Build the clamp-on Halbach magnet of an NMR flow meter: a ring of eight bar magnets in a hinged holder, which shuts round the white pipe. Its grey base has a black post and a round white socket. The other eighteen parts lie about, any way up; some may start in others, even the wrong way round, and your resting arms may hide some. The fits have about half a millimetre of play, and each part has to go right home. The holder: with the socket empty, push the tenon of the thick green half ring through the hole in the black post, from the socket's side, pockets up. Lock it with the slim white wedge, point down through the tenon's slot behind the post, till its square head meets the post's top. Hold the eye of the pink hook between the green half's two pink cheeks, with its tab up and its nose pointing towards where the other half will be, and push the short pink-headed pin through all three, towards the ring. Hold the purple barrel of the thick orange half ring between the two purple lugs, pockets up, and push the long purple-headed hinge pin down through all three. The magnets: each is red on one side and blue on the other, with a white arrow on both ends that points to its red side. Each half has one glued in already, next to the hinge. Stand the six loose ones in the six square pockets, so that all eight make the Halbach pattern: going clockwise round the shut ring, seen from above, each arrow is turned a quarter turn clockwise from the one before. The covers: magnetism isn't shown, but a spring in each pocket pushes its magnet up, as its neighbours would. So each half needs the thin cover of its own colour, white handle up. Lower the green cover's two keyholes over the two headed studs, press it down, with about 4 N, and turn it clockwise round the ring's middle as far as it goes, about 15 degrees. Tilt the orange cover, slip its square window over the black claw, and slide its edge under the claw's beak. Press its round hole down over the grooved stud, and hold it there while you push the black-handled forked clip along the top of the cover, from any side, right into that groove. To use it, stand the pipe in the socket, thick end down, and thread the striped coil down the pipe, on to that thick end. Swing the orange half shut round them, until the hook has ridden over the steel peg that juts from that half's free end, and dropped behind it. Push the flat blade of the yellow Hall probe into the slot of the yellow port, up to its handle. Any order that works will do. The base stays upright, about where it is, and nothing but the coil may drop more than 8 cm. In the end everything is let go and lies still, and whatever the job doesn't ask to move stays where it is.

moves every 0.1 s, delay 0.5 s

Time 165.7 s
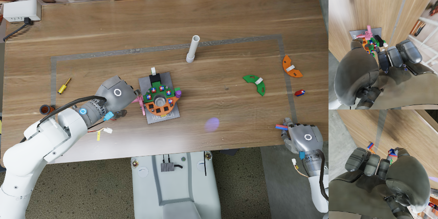C580 R612709266521592534489537408014e619634131 L464671285490599511551495586048e396638186

R465494508502491491490
R463494509501491489490
R464493509501491491490e507503521
R464492509502491491490e507504523
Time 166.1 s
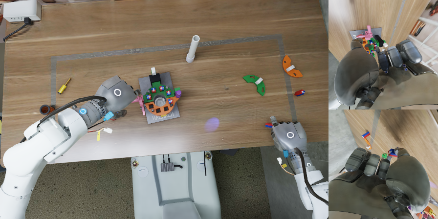C580 R599708268532587538507537408014e621635135 L464671285490599511551495586048e396638186

R463494509502490489490
R465495508501491492490
R465494508501491491490
R463494509501490489490
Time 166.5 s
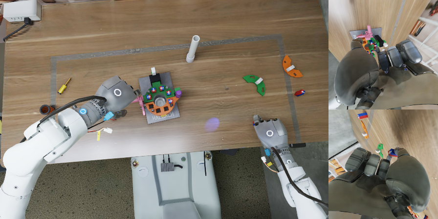C580 R589707270539583541521535409014e622636140 L464671285490599511551495586048e396638186

R464494508501491491490
R464494508501491491490
R461494508501490489490
R465493508502490491490
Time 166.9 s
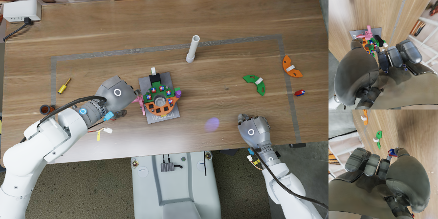C580 R576707273547575547538531413014e624639150 L464671285490599511551495586048e396638186

R465493508502490491490
R463494509501490488490
R465494508501491491490
R467493508501492492490
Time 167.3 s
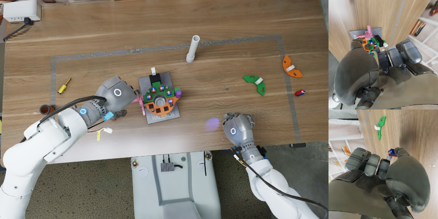C580 R563706276553567552553523418014e623644160 L464671285490599511551495586048e396638186

R472495507501492492490
R473495507501492493490
R479496506501494494490
R486496505501497496490
